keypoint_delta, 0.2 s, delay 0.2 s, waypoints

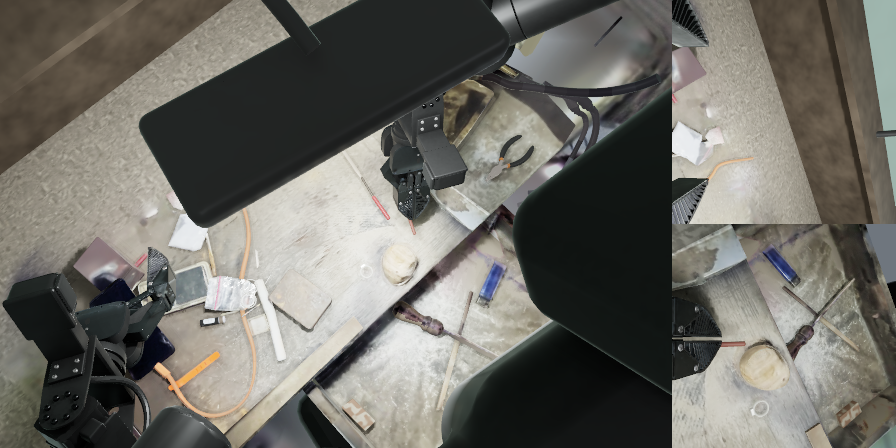R 114 843 255, 9 90 -43, -96 -3 -27, 4. L -275 659 140, -23 57 79, 96 1 28, 108. Camera 906, 0 96 27, 100 0 0

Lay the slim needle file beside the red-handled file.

R484516539517498504527498500
